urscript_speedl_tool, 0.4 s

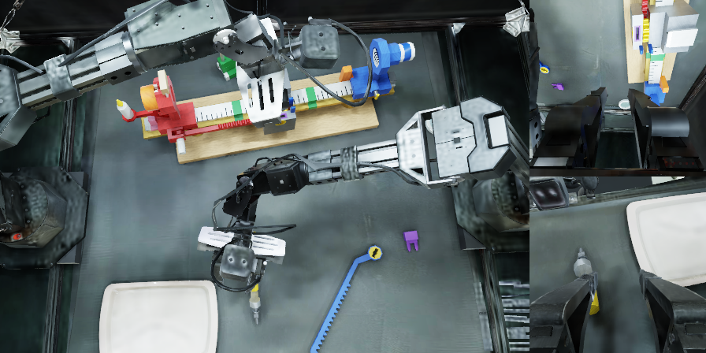R -57 819 21, -17 63 -76, -98 -7 17, 41. L 22 620 302, 36 93 3, -10 0 100, 20. Camera 885, 0 96 27, 100 0 0

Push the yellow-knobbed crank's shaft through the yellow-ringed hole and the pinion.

speedl(in_tool([-0.022, -0.043, -0.008, 0.31, 0.04, -0.12]), a=5) # right
rq_move(98) # right
speedl(in_tool([0.000, -0.001, -0.001, -0.01, 0.00, -0.01]), a=5) # left
rq_move(176) # left
